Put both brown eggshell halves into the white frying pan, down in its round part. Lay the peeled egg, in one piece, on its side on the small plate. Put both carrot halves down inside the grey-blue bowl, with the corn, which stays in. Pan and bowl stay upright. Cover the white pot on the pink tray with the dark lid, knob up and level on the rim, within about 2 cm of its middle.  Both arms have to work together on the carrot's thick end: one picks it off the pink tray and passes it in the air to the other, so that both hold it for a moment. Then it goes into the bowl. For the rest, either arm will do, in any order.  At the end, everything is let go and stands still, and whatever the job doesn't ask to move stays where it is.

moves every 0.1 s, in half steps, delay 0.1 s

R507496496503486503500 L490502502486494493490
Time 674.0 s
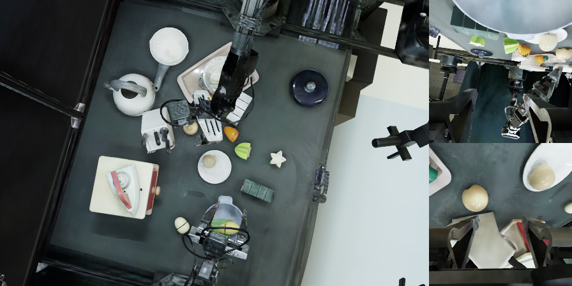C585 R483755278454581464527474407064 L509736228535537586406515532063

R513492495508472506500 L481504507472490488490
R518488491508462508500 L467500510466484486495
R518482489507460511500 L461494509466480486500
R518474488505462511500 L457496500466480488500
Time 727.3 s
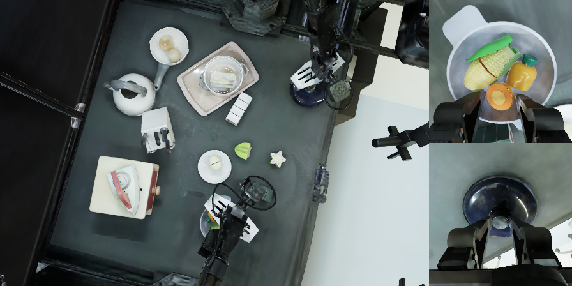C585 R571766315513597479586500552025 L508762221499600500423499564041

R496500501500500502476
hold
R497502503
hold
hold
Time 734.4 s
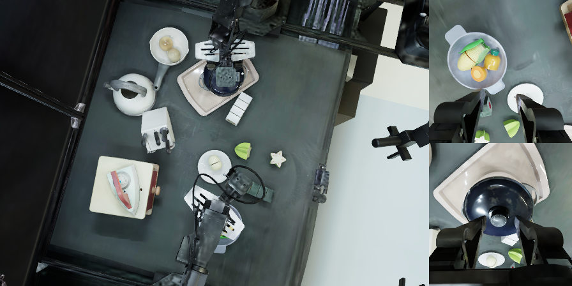C585 R506747322501597476600499501042 L497737226500600500423500564041

R545424473
R534452477499494502500
R521472483
R515478484
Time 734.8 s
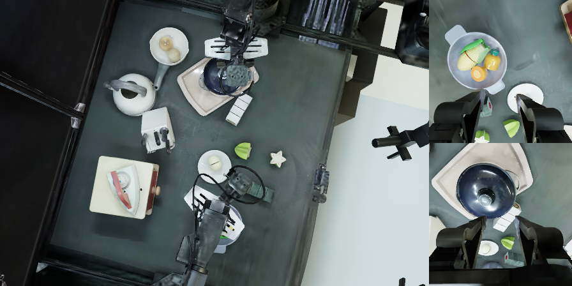C585 R512737320501597477600499501042 L497737226500600500423500564041

R515478484
R513478485
R513480485
R513480487
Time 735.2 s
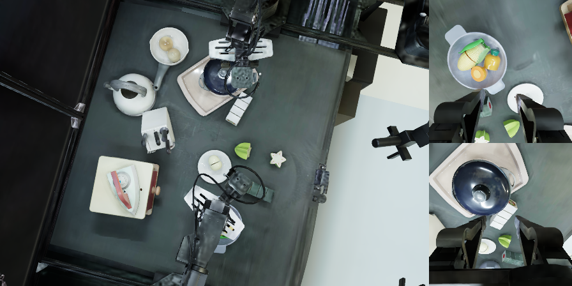C585 R515735319501597478600499501042 L497737226500600500423500564041

R507484488
R503484489
R500486490
R500488492
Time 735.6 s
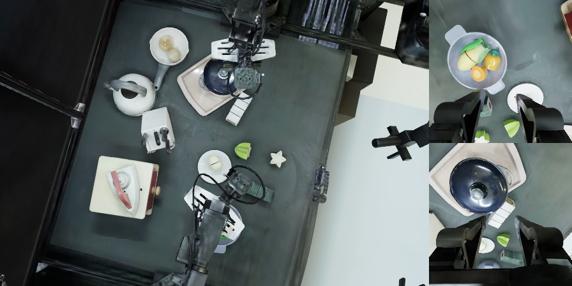C585 R516734318501597478600499502042 L497737226500600500423500564041

R500488492
R500488490
R500488492
R500488492
R500488490
R500488492
R500488492
R500488492
R500488492
R500488492
R501490494
R501494496
R501496496
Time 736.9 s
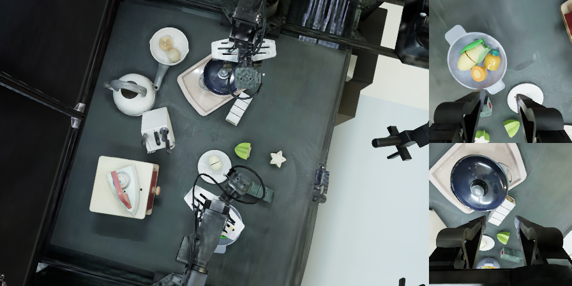C585 R516733317501597477600500502042 L497737226500600500423500564041

hold
hold
hold
hold
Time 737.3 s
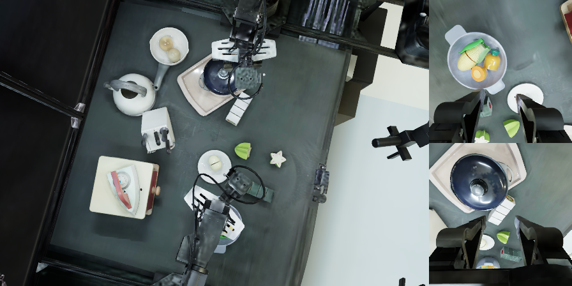C585 R516733317501597476600500502042 L497737226500600500423500564041

hold
hold
hold
hold
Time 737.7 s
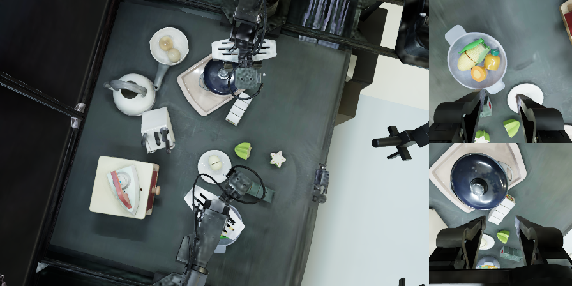C585 R516733317501597476600500502042 L497737226500600500423500564041

hold
hold
hold
hold
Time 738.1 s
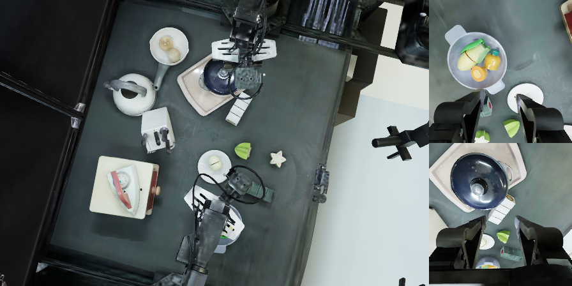C585 R516733317501597476600500502042 L497737226500600500423500564041

done
